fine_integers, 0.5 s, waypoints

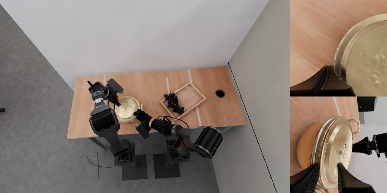R 182 72 95, 54 67 -50, 31 39 87, 27. L 308 199 69, 19 -27 -94, -76 -65 3, 0. Camera -161 18 995, 46 0 -89, -4 -100 -2
18181,7199,9528,8159,23254,13383,2730,30774,19946,6922,26788,-12291,4362,0

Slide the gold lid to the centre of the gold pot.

16840,5590,9053,8208,23365,13210,2811,30408,19698,6881,26759,-12258,4359,0
